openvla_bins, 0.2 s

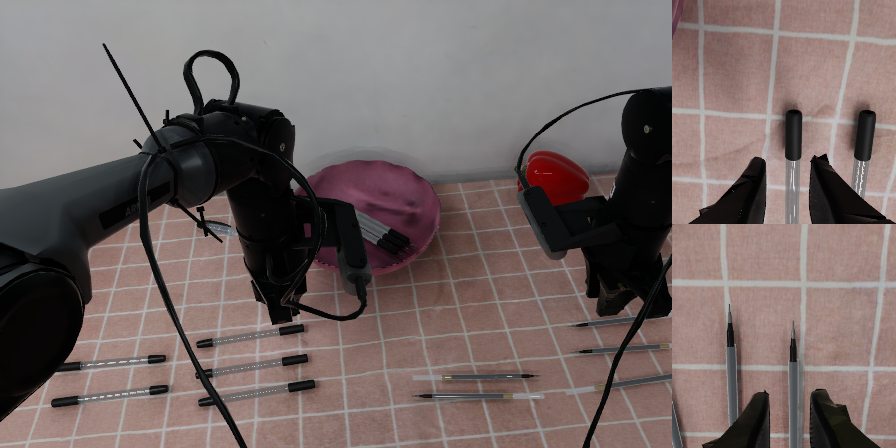R 284 78 601, 7 71 70, -10 -69 72, 17. L -55 83 623, 8 69 72, 15 71 -69, 19. Camera 557, -7 -70 -71

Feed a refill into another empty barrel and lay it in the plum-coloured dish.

128 128 128 128 128 128 45 128 128 128 128 128 127 52
